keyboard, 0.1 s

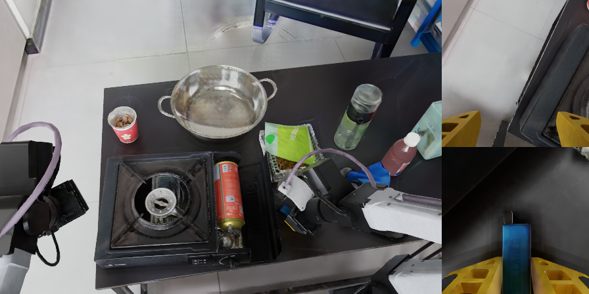R 179 813 348, -35 89 28, 63 1 78, 20. L -303 597 265, -28 86 43, 83 -1 56, 59. Camera 826, 0 83 56, 100 0 0

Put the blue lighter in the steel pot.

R> x8
